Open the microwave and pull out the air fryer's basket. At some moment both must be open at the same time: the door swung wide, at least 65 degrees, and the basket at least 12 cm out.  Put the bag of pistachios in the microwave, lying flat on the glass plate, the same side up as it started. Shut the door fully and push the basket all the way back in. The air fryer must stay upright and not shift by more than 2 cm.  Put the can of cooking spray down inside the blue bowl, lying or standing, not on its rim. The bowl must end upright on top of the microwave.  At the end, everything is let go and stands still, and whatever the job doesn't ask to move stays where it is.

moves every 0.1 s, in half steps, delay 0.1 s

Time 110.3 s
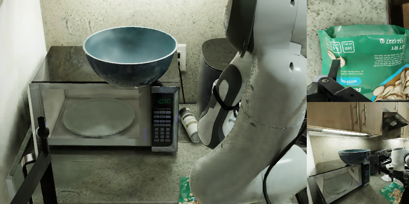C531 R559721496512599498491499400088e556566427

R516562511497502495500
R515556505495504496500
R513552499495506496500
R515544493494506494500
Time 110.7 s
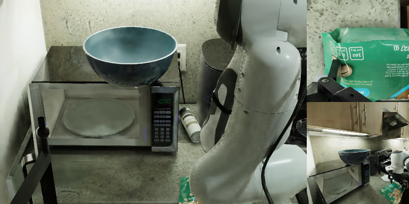C531 R560726498513599499492500400088e554567437

R514536489495506496500
R506528494495520496500
R498524497496532498500
R492522498496548498500
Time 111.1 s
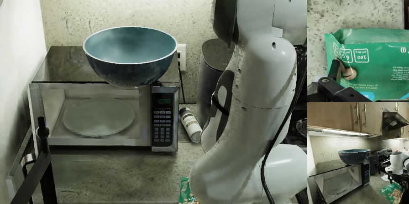C531 R560728498513599499488500401088e553567440

R484522501496556498500
R480522499496562498500
R479522497493566497500
R480522494493566497500
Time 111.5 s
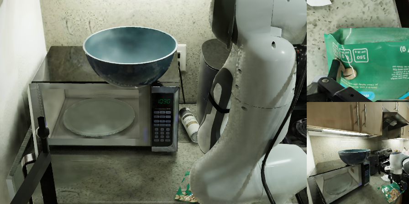C531 R558728499511599497466501406088e552568441

R478522492493568497500
R476522492492568495500
R472520490492568495500
R466520488492568495500
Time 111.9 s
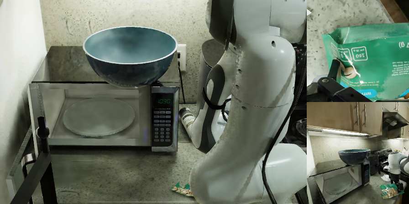C531 R556728499509599494438501421088e551568442

R464520488493568497500
R455520486493568497500
R448520486493568497500
R429518482493568497500
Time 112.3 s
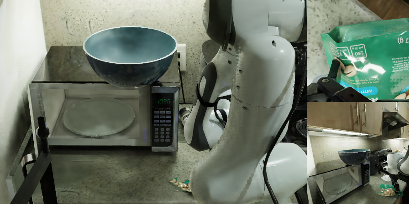C531 R551729499506600493417501444088e549568442

R413518480493566497500
R395518477493560497500
R381518474495556496500
R376518473495546496500
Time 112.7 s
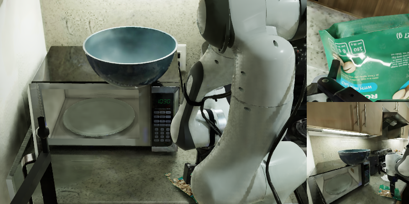C531 R539729497502600492404500471088e546568442

R372518475498538497500
R372518478498530497500
R372520483498526497500
R373522487499522498500
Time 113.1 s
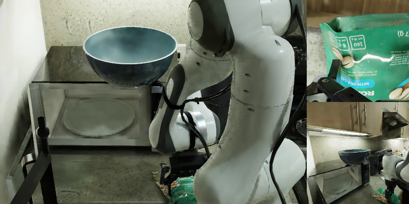C531 R518729494501600493401501488088e540568441

R371524488499520498500
R378526491498518497500
R382526490500516496500
R416526492498514497500
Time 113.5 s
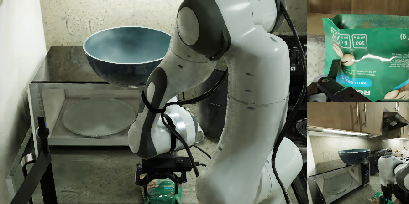C531 R503729493501600494400501493088e535569442

R448526493496510498500
R475526495495508496500
R487524494495508496500
R488522493495508496500
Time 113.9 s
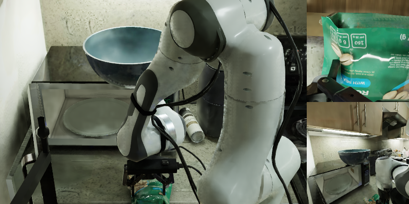C531 R496729493501600495400501495088e532570444

R488522493496508498500
R490522492496506498500
R490520492496504498500
R492520491496504498500
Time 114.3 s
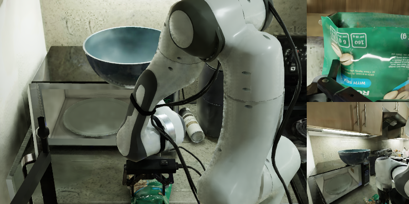C531 R496730493501600495400501496088e532570443

R490484492498502497500
R490450495498498497500
R458416479501482487493
R430388465506466480493
R421398448508454471494
R427420438511450465500
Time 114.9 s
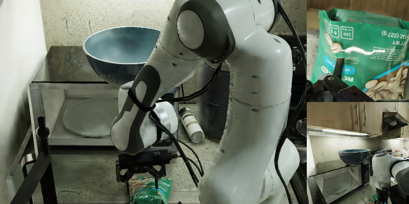C531 R490721492508600496401507484081e535568438

R483466440508452454500
R530504447509456447500
R572534456508460442500
R592550462507462441500
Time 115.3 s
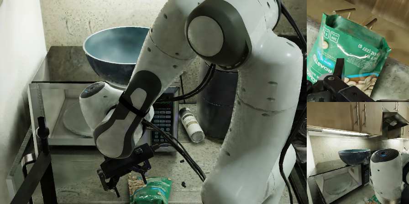C531 R488715482532595508415532457081e534567432

R598558460509462440500
R598560460510460441500
R570552469520456449500
R546542480527452457500
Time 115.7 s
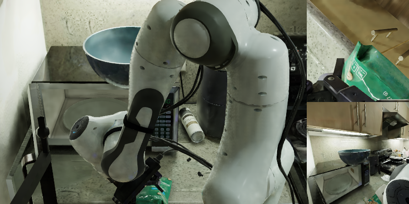C531 R502723477554581521439556444081e526570436

R508526495537450469500
R484514505544448479500
R467506512548448486500
R460504516548448490500
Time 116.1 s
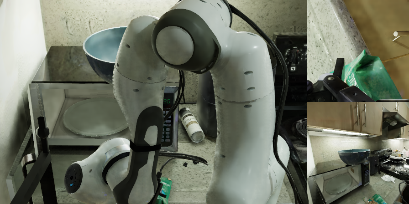C531 R503726477556568547461572442081e517573437

R458504515547448491500
R458506515545450492500
R460506512541456493500
R463508509534462494500
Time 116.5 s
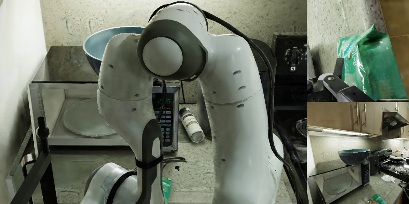C531 R498725480540550577481587454081e507578435

R473510506524474496500e447538506
R482510502513486499500e466526510
R488508500507494500500
R491504501
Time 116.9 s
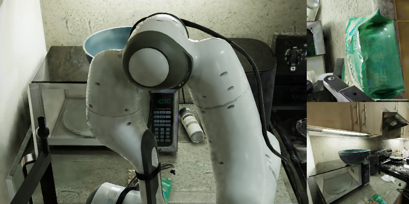C531 R495726480532542585488591460081e501582435

R494502502
R496502500
R497504499
R500504500
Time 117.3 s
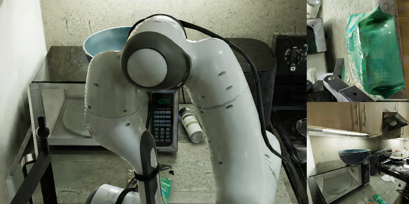C531 R494726481531541586487591461081e500583435

hold
hold
hold
hold
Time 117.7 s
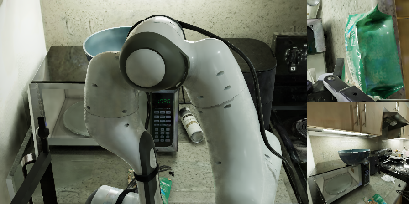C531 R494727481531541586487591461081e500583436

hold
R503502512
R506504525501502502500
R511508536
R515510542
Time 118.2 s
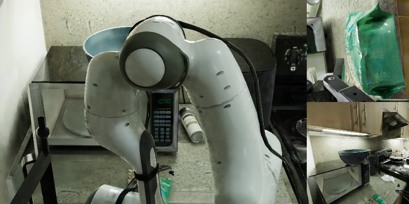C531 R494727483531540586487591462081e500584437

R517514544
R515516542498504501500
R513514527
R509512513
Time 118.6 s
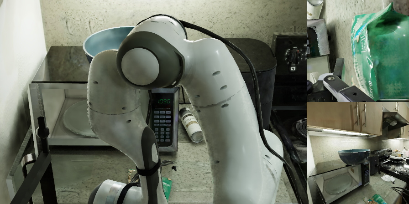C531 R496727489532539586487592464081e500584440

R504512502494502502460
R500510500494500502460
R502510499494500502460
R503506501496500500460
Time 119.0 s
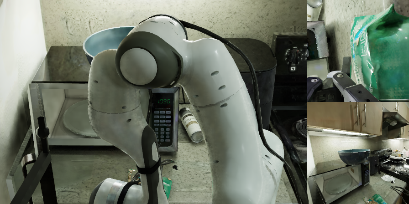C531 R497729490532540586486591462059e500585441

R503500501498500501460
R499500498498500501460
R498480497498500501460
R498460497498500501460
